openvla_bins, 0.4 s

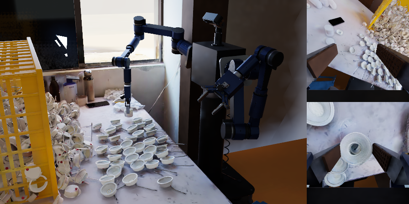R -166 57 2126, 0 94 34, -1 -34 94, 59. L 215 23 1325, -72 70 -2, -61 -61 50, 75. Camera 845, 0 -94 -34

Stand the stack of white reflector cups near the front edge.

180 114 158 128 128 128 186 128 128 128 128 128 128 254
